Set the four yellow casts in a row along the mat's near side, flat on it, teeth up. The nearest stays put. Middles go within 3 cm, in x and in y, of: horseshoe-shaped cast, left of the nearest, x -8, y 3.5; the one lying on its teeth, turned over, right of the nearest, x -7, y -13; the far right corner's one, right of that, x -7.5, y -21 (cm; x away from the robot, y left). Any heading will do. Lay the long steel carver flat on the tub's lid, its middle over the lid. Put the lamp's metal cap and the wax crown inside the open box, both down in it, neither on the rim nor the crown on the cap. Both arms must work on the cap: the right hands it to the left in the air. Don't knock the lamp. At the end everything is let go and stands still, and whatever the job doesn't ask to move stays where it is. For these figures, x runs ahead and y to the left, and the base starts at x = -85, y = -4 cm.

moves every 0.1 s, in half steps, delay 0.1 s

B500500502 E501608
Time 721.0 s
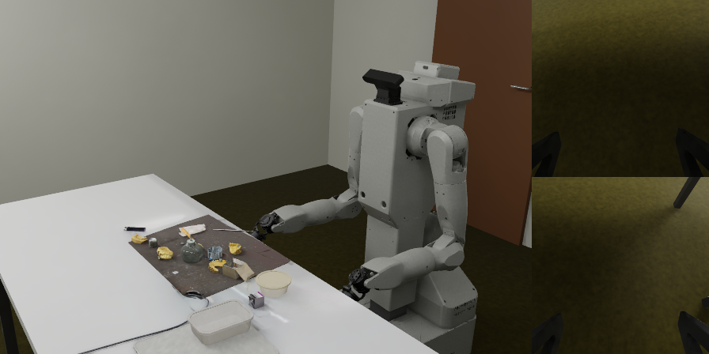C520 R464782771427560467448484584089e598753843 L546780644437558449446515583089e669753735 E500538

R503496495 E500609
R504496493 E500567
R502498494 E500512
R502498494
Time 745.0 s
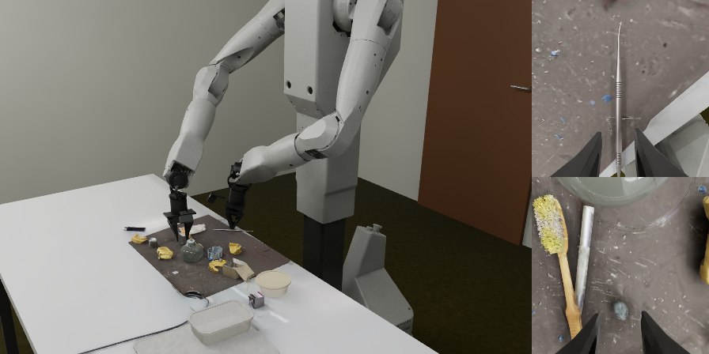C520 R427722695507599484408500461032e453603786 L469722723482598502510500600025e554619661 E500557

R500508500 L504508501
R500508500 L504508501
R500506500 L499506497
L498506499
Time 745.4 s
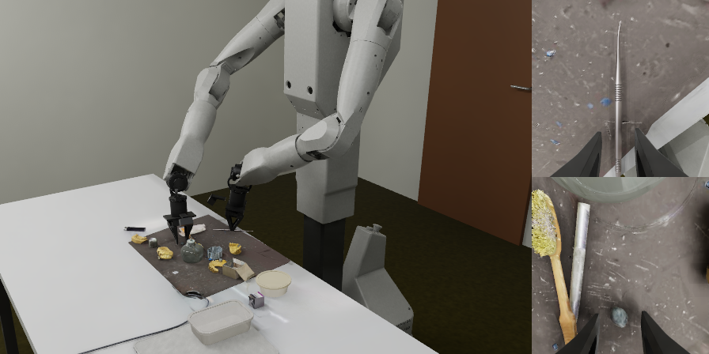C520 R427724695506599484408500461032e454604784 L469723723482598502510500600025e555620663 E500557

L498506499
R500496500 L500506500
R498496499 L500506500
R498496499 L498504499
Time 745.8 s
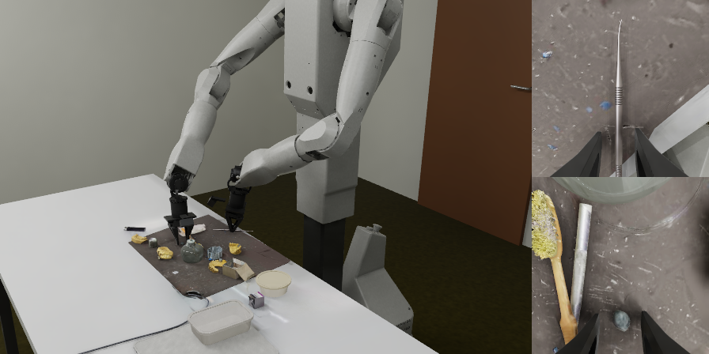C520 R428725695507599484408500461032e454605784 L469725723482598502510500600025e554620664 E500557

R500496500
R500500500 L500500500
hold
L500498500
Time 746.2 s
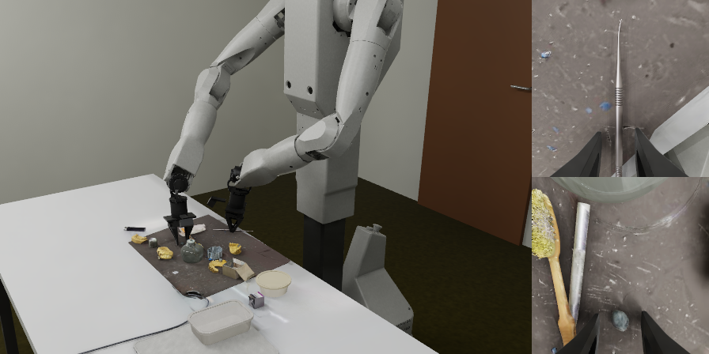C520 R427725695507599484408500461032e454605784 L469725723483598501510500600025e554620664 E500557

hold
hold
R503498499500500500474 L500498500500500500474
R502498501500500500474 L500498500500500500474
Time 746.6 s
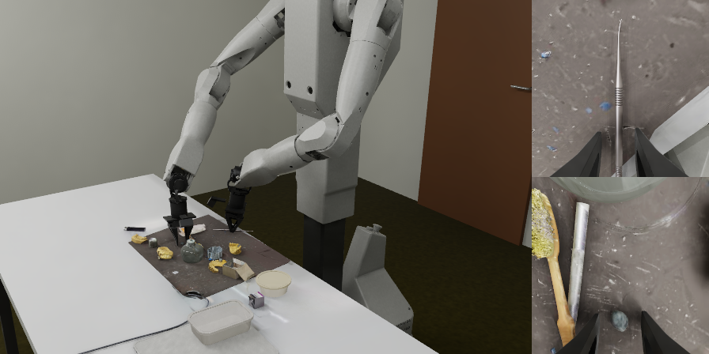C520 R428725695507599484408501461027e454605784 L469725723483598501510501600019e554620664 E500557

R494498498498500503486 L502498501501500498487
R489498498498500506495 L504498508
R491498499498500506495 L503498509
R489498498498500506495 L503498509
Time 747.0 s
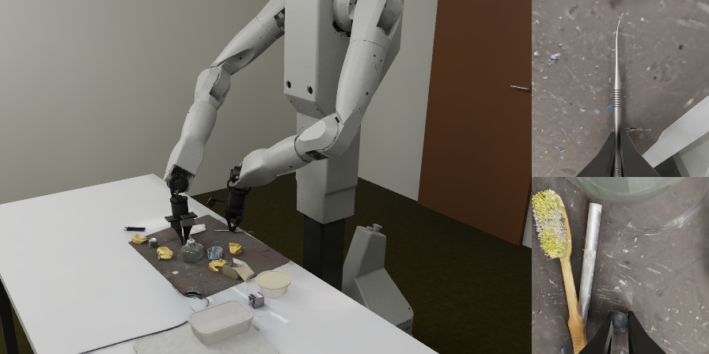C520 R429725696509599485408502461012e454605784 L469725722482598499510502599004e555620663 E500557

R489496498 L511472498503506499496
R491496496 L519444486503510499496
R489496498 L518444481501510498496
R489496498 L520460453497514498496
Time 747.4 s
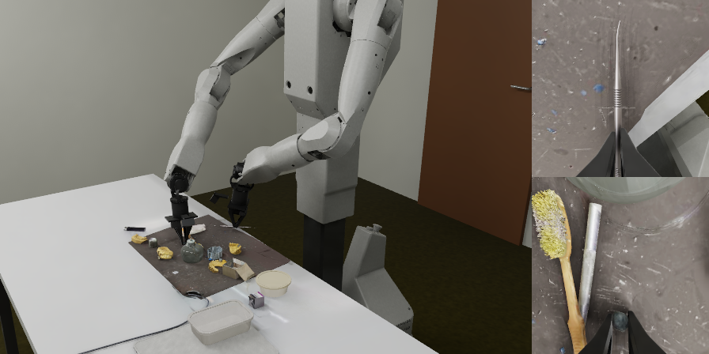C520 R429725696509599485408502461012e454605784 L473721723484599503514499599004e556619660 E500557

R489496498 L524464439496522499496
R489496498 L530462438498524499496
R493480500 L535466430497526498496
R496464502 L535468430496528499496
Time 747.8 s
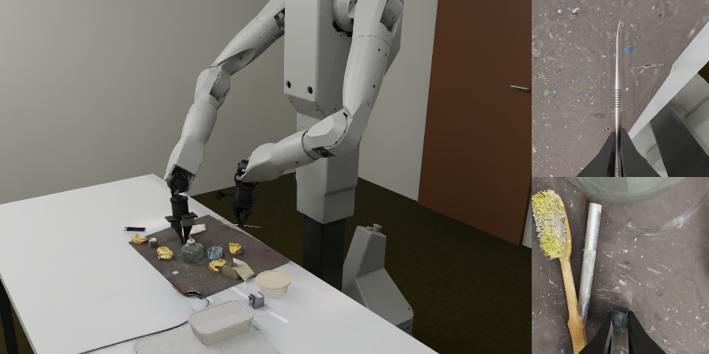C520 R429725695508599485408501461012e454605785 L478716714486599504528500596004e559613648 E500557

R501462506 L528470441496524499496e518462445
R518458510499496497490 L526470440496526499496e519462447
R535446505497492498490 L530470441497530498496
R535452502497494498490 L535476456498524496496
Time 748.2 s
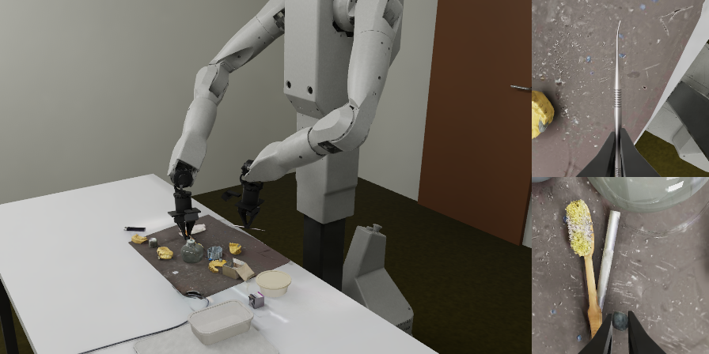C520 R433719696508598483409500459012e452603790 L485713703488599504546502589004e562606637 E500557

R538462490498492499490 L516474448496520499496
R546466478498490499490 L511472452496522502496e518470466
R559462467497488498490 L519472455497524501496e527472467
R543468471497492498490e503500499 L519482469497514501496
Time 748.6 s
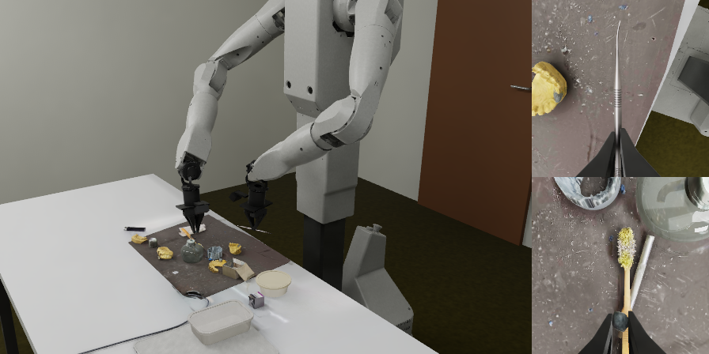C520 R443712693511598482412501452012e450601794 L488709692488599504562504578004e563598628 E500557

R537476470498490499490e507504490 L535490470499516494496
R545478463497488498490 L530484467498522496496
R558478457496486495490 L516472458497524501496e525470471
R547482467498490496490 L494470459497514505496e537490484
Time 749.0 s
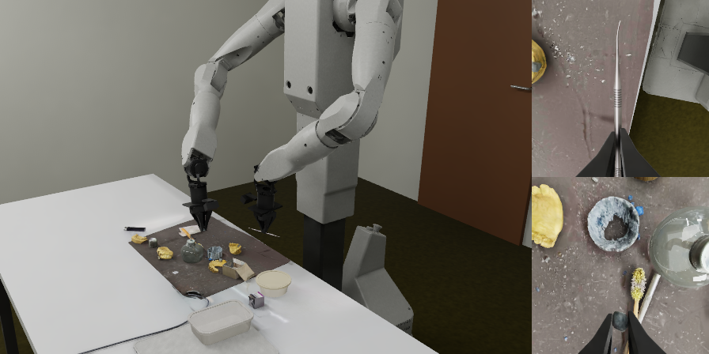C520 R451709687513597481416501445012e451602791 L497709687494600505573501568004e566594624 E500557

R542482459497490498490 L514480461497514501496
R544482453497488498490 L548492472500522493496
R550480444495484497490 L542486466498526496496e527472475
R538482455497488498490 L506476463496514502496e532486485
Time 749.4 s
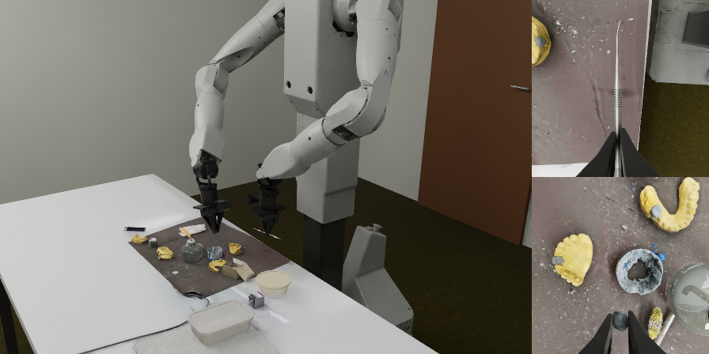C520 R460707680516597481420501440012e452603786 L503709681497600504581500559004e570591620 E500557

R535486451497490498490e518510466 L505476460496514502496
R539490446497488498490e525512459 L529484469499520497496
R545492441495486497490 L536482464499524497496e538476480
R544494460498488496490 L516482465499514502496e541488489
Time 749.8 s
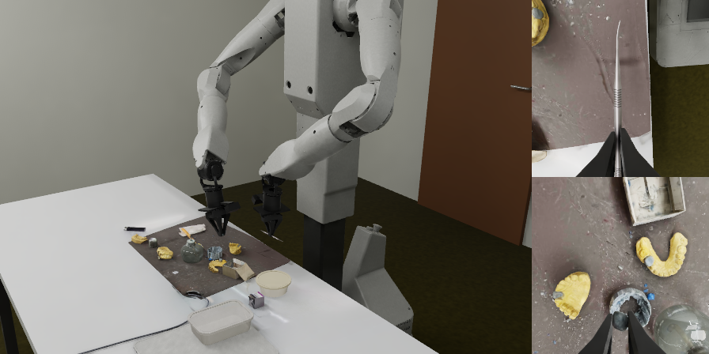C520 R467706669519596479426500432012e456605777 L506706672498600503589501545004e575587616 E500557

R540494452498490496490 L523484462497514501496
R535496441497490498490 L536486464499520497496
R531500436497488498490 L540482459499524497496e541474482
R533498430497488498490e538506437 L527476443497522501496e550474483
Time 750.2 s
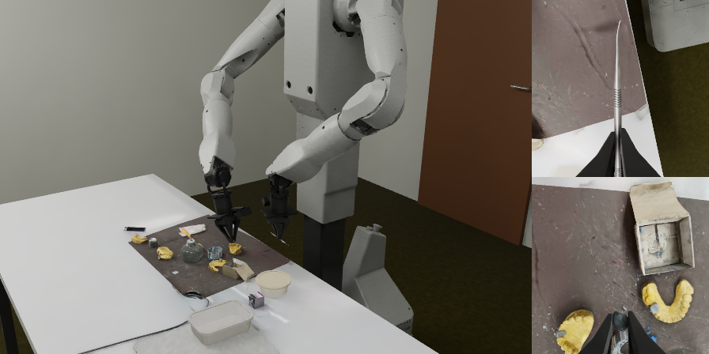C520 R474707661523595480431501428012e460606769 L512706666500600503594499534004e580584614 E500557

R525500435497490498490e542506439 L527480446497518501496
R519502443497494498490 L532484464498514499496
R514504473 L518486484500508500496
R500508483500496500490 L507484486499508502496e540504505
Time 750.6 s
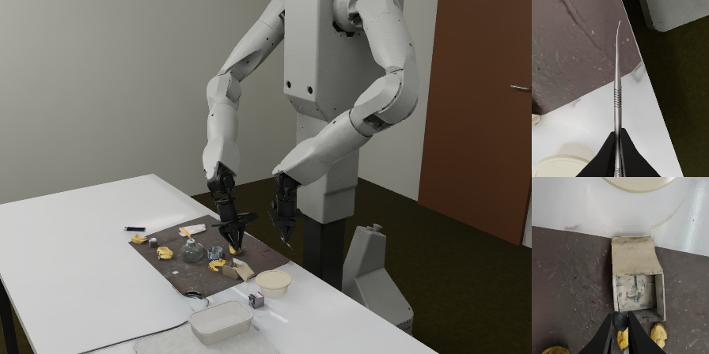C520 R479707649525594478436499423012e466607758 L517704656501600500597499523004e587580611 E500557

R490510483 L504482483499508502496e548508508
R488510482500498500490 L513488485501506503496
R496504481 L538498494503504495496
R500500483 L528496497
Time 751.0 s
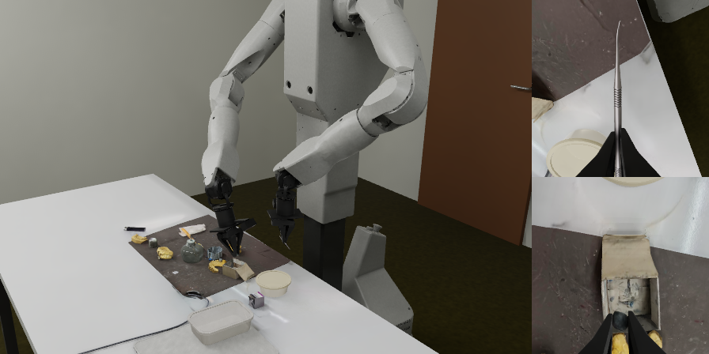C520 R477711647525594479437500422012e469607753 L517702652499600499598501518004e593581612 E500557

R501502488 L504488493500504500496e535510512
R501506496 L497484491e540514515
R498510499 L507490493501504503496e543512515
R497508501 L534502504
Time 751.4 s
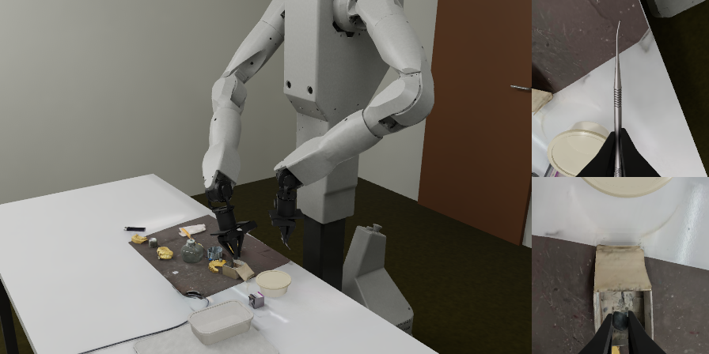C520 R478712644526594479438499422012e471607750 L516700648498600498599502515004e598582613 E500557

R497504501 L530502509
L504490505
R503496499 L489484502
R501496498 L489484502
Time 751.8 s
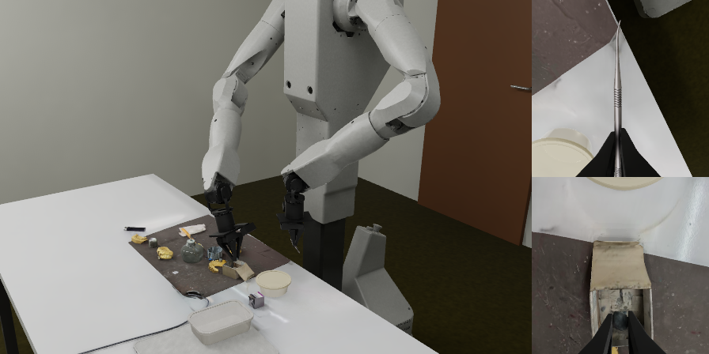C520 R477713645526594479438500422012e472607750 L523703649502600500599498515004e601583614 E500557

R500496500 L492488504
R500496500 L492488504
R500496500 L493490503
L496492499
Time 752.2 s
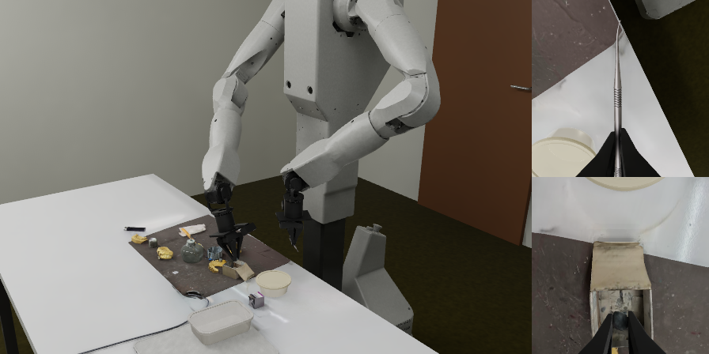C520 R477713644526594479438500422012e472607749 L522702650501600500599499514004e601583614 E500557

L498494499
L500496500
hold
R500496500
R500496500
R500496500
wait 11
R498502499500498500490
R499508497
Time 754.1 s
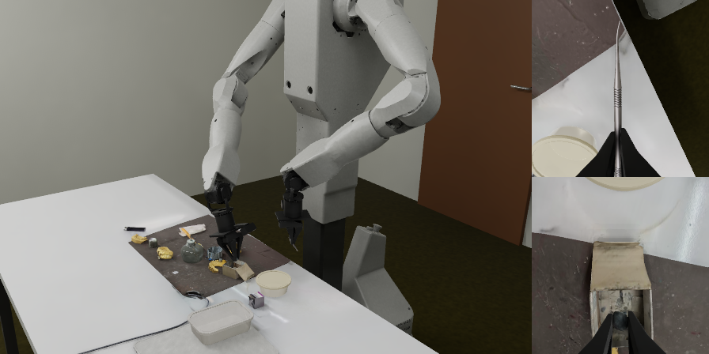C520 R477714644526594479438500422012e472607749 L522702650501600500599499515004e601583614 E500557

R501508496
R506508495
R507510497498496499490
R506510499
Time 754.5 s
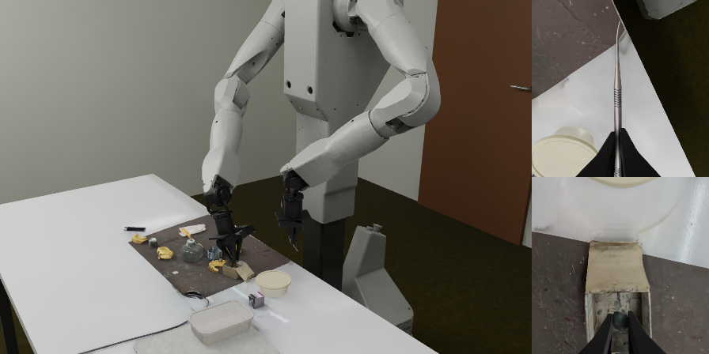C520 R477716644526594479438499421012e474607747 L522702650501600500599499515004e601583614 E500557

R506510499
R504510498500498500490
R507508497
R507508497
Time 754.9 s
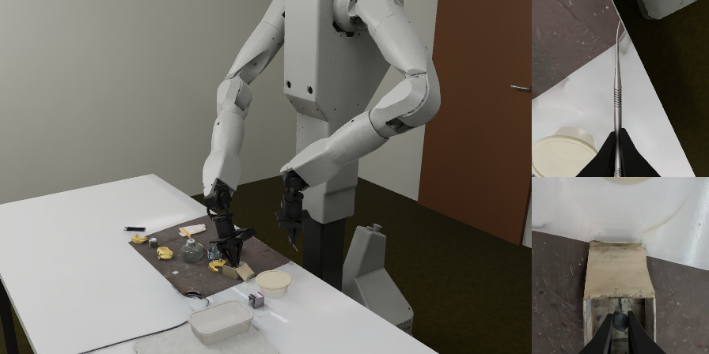C520 R477719644527594479440499420012e476608745 L522702650501600500599499515004e601583614 E500557

R507510497 L500496500
R504508498500498500490
R507510497
R507510497e526502486
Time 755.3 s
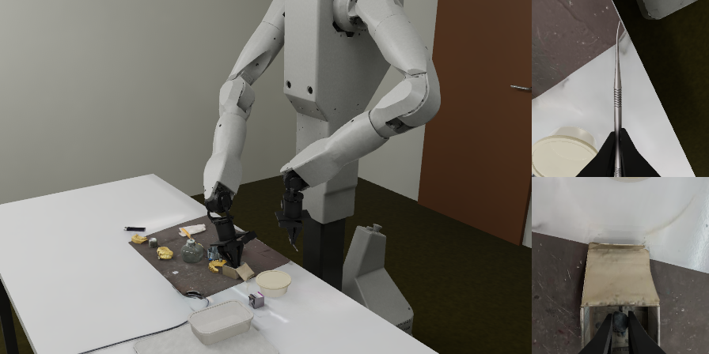C520 R478721644527594479440500420012e479608744 L522702650501600500599499515004e601583614 E500557

R507508497
R510504500
R507500500
R503496499
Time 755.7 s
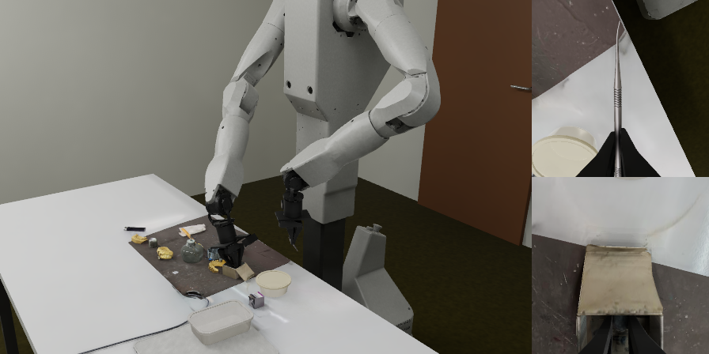C520 R478722643526594479440499420012e482609742 L522702650501600500599499515004e601583614 E500557

R500496500
R501496498
R501496498
R500496500
R500496500
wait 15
R500496500
hold
R500496500500500500514
R500498500500500500508
R500498500500500500506
R501496498
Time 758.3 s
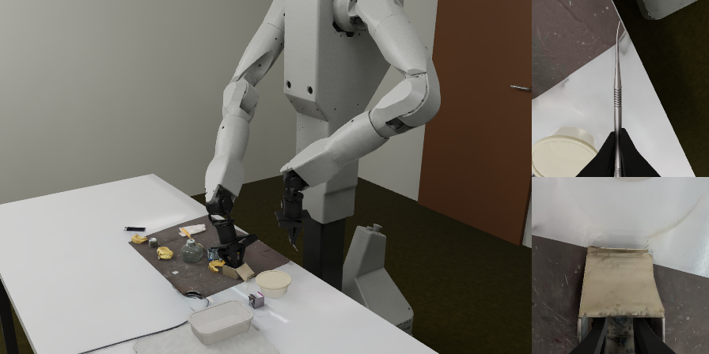C520 R479722643527594479441499420020e482609742 L522702650501600500599499515004e601583614 E500557

R500496500
R500496500
R496486502 L496496488
R492474502 L490496476502500501496
R485462504 L481496463503498502496
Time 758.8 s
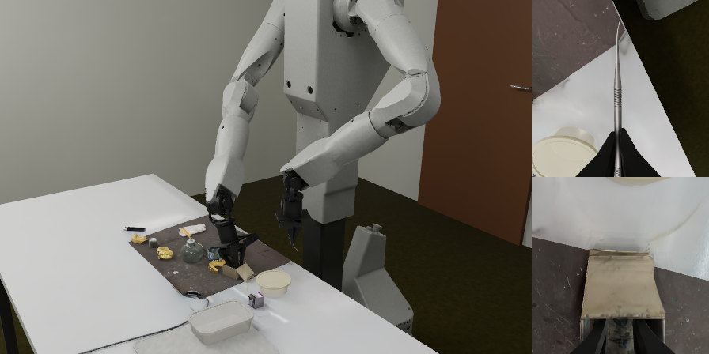C520 R480721643528594480442500419019e480609744 L521701650500600502599500514004e601583614 E500557

R474456509 L482496449504496501496e514504507
R463444511501504503500 L482498437504494501496e516506508
R457436514502506504500 L490506440504494501496
R446440519503508502500 L511516459505496496496
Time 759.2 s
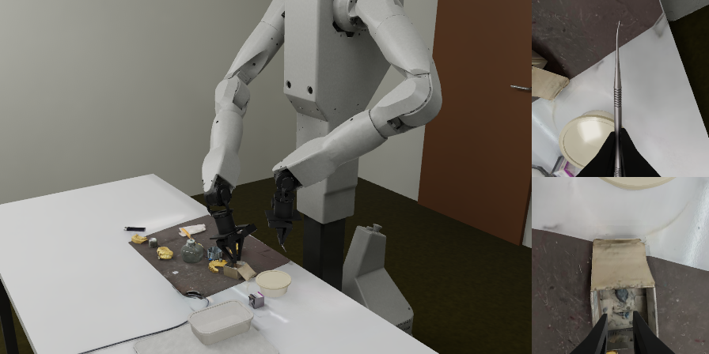C520 R476712646527594480440500420019e472607750 L513699640496600506599503516004e601583614 E500557

R438444523503510502500 L506510463504496498496
R438452523502510504500 L496504463503496499496
R433460532502510504540 L493502461503494499496
R434464533502512504540 L494504462
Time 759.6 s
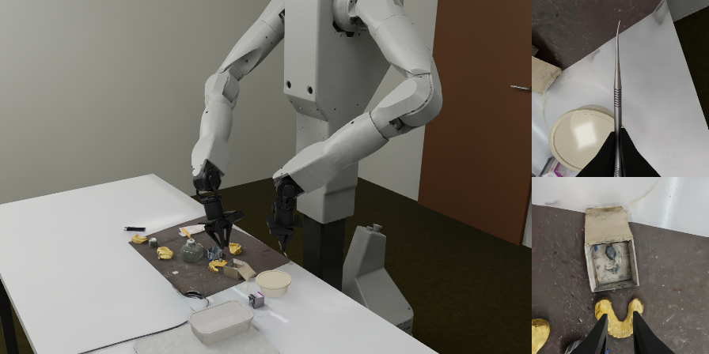C520 R467704649525595480436501423026e463605757 L513701637497600509598501518004e602583614 E500557

R431464533504512505534 L493504464503496499496
R451474522502508504514 L495502472
R449476521503508502505 L492500476502498501496
R442476526503512502500 L492502476503498499496
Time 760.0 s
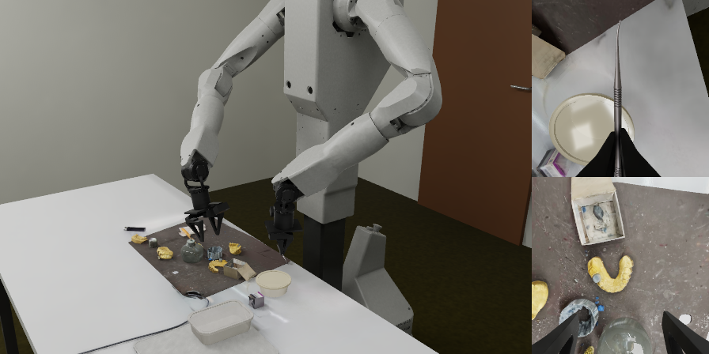C520 R454699656521596481430501428065e457602764 L512701632497599511598501520004e601583614 E500557

R434474530502514504500e480490533 L491504470503496499496
R448480523502510504500e488494525 L492502476
R446490529505508503500 L493502478
R443494534505510503500 L493504478503498499496
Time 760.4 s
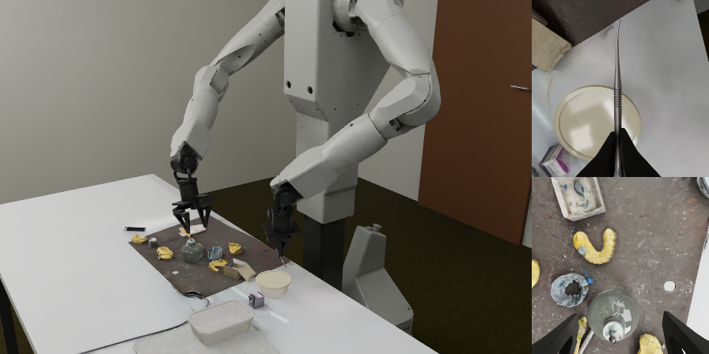C520 R444694659518596481426501433065e453600769 L511702629497599513598501521004e600583614 E500557

R433490534504514505500 L491504474
R449490526502510504500 L494502477
R445498528503510502500 L495502479500498500496
R438504528503510502500 L496506481
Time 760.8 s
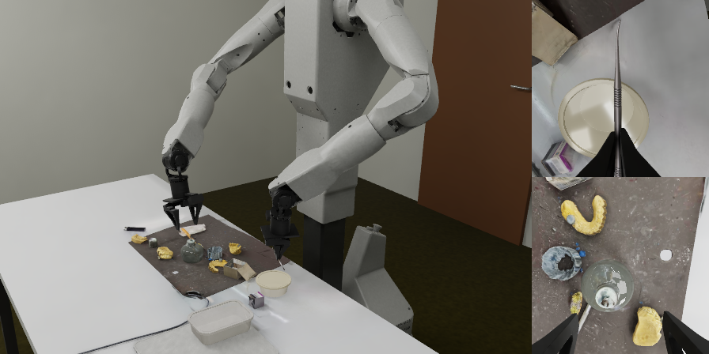C520 R435695666515597483421501438065e451599772 L509702626496599514598501522004e599583614 E500557

R431506530504512505500 L494508477502498501496
R452500521502508504500 L496504481
R453512523502508504500 L495504482
R447528524503510502500 L497508483501498498496
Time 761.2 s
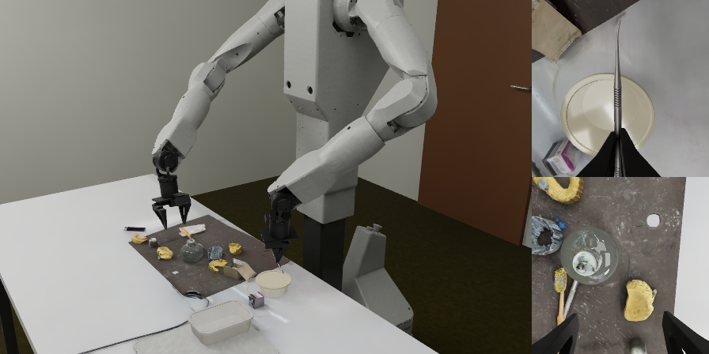C520 R426696670512598484418501443065e450599772 L509703624496599515598501522004e598584614 E500557

R447534524503510502500 L496510481
R463540516501510503500 L496512485
R477542509501508503500 L498512489
R492542504 L500510493500498500496
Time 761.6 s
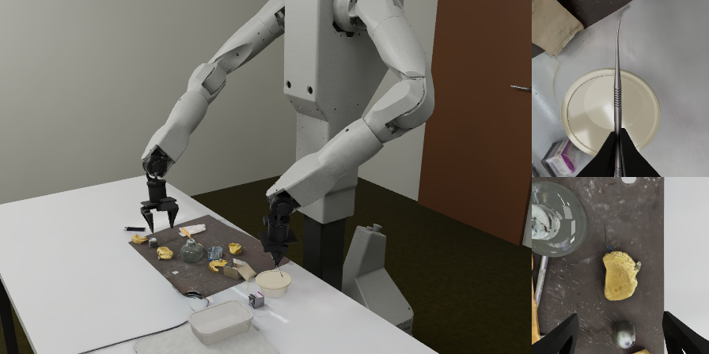C520 R414703675508598485414499449065e452599770 L508705622496599516597500523004e596585615 E500557

R503524499 L502506494
R504520498500502500500 L503506492
R498520499 L502508489
R496522502502504501500 L501508491
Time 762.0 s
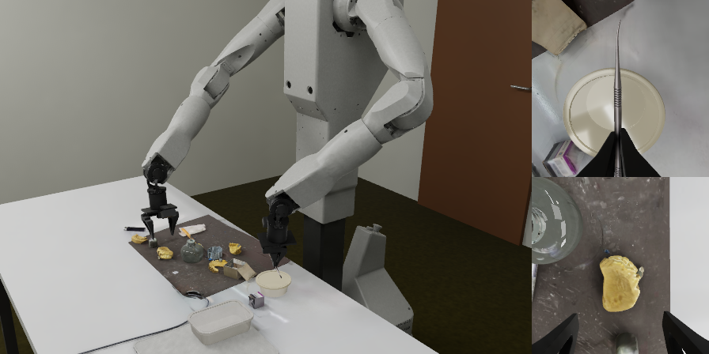C520 R414709675508598485413500450065e455601766 L507706622495599516597501523004e596585615 E500557

R500518500 L502508494
R505514496 L504506493
R505512496 L504506493
R502512497 L506508495
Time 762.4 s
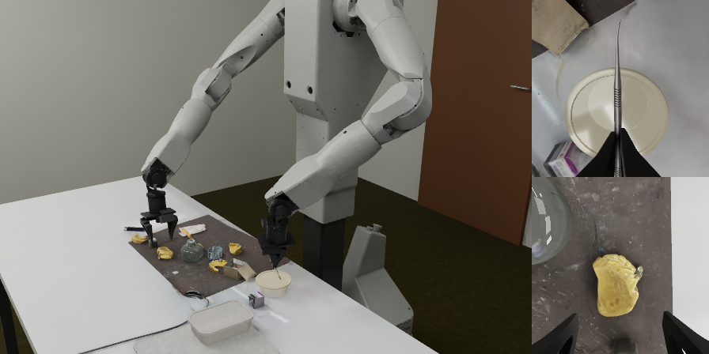C520 R414713675508599486413500452065e457602762 L507707622495599516597501523004e595586615 E500557

R501514498 L504508493
R503512499 L506508495
R504504498 L504506493
L504504493
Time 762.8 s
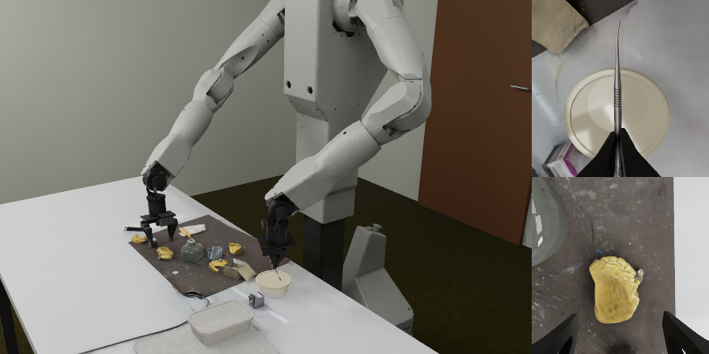C520 R414715675508599485412500452065e459602759 L507707622495599516597501523004e595586615 E500557

L504504493
L506504495
L506502495
L503500495
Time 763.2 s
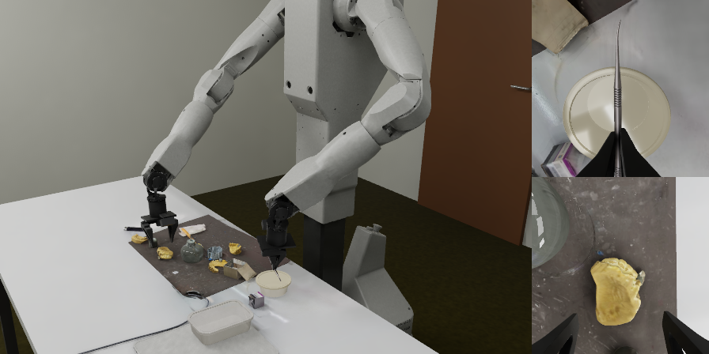C520 R414715675508599485412500452065e459602759 L507708621495599516597501523004e595586616 E500557

hold
hold
hold
hold
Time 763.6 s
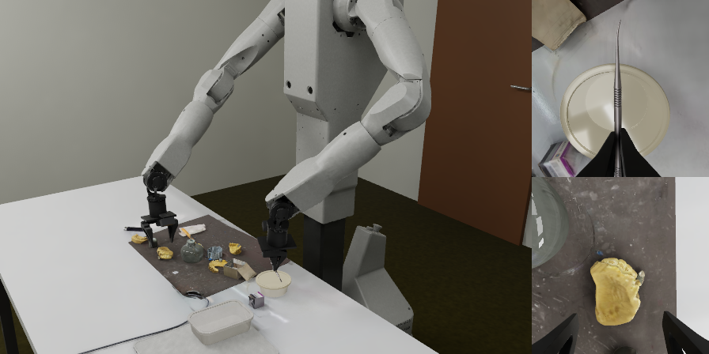C520 R414715675508599485412500452065e460602759 L507708621495599516597501524004e595587616 E500557

R503504499 L498502499
R504508498 L497506498
R507508497 L497504498
R509508494 L497504498
R507510497 L497506498
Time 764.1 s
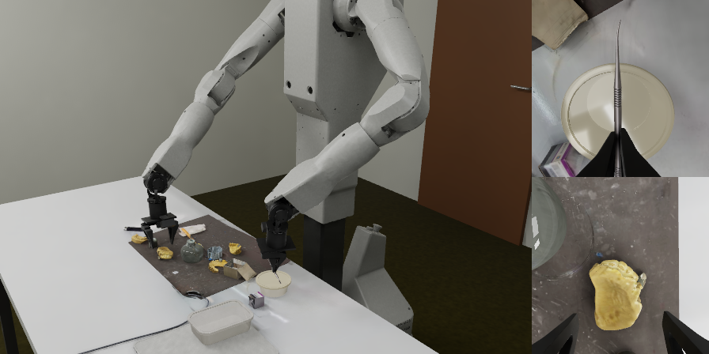C520 R414717675508599485412500452065e461603757 L506709620495599516597501524004e594587616 E500557

R503506499 L499506497
R504508501 L500508500
R503510499500498500500 L500508500
R501508498 L500506500
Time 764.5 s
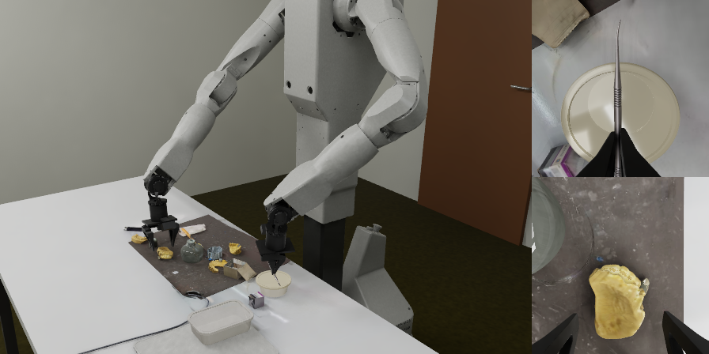C520 R414720675508599485413500452065e463603754 L506711620495599516597501524004e593588617 E500557

R505508496 L502506501
R502510497 L502508501
R502506497 L503508499
R502506497 L503508499
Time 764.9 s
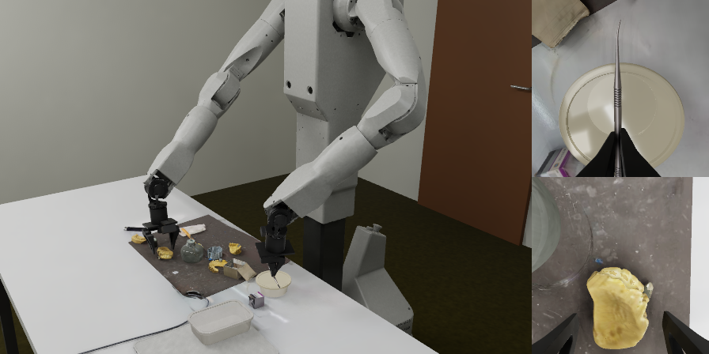C520 R414722675508599485413500451065e466603750 L506713620495599516597501524004e592589617 E500557

R503508495 L502508501
R501506498 L500506500
R506498492
R504494491e507492486
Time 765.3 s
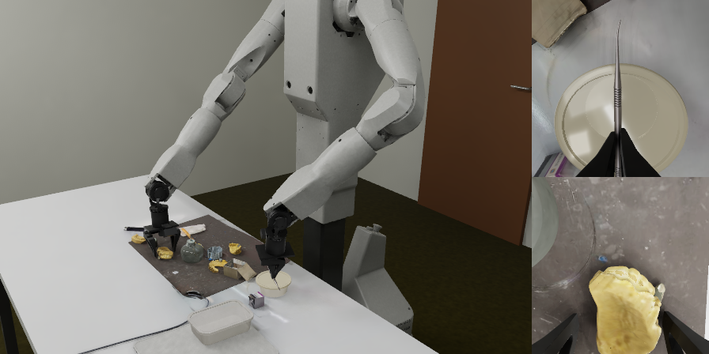C520 R416725676509599486413501451065e471603743 L506714620495599516597501524004e591590618 E500557

R498494496
R497494501
R499496502
R496496502e499494497
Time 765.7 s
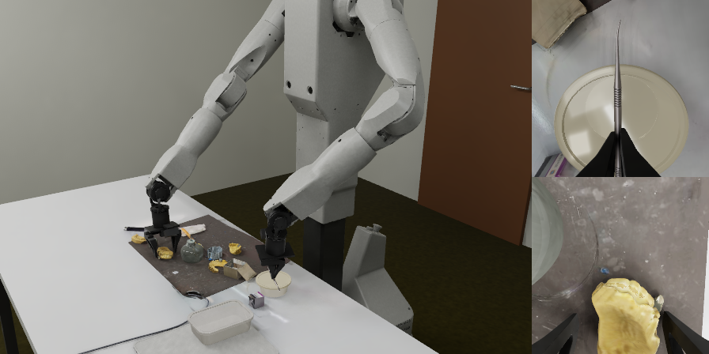C520 R416724674509598485413500450065e472603742 L506714620495599516597501524004e591590618 E500557

R498496503e504494491
R505496496
R510498492e503496495
R502500504
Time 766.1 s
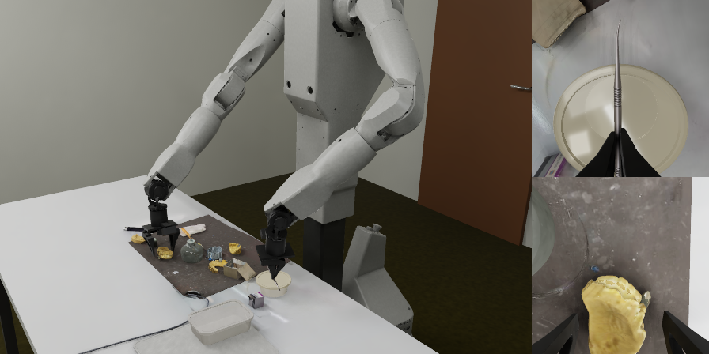C520 R415724675508599485413500451065e471603743 L506714620495599516597501524004e591590618 E500557

R498494499
R498492496
R495496504
R495498504
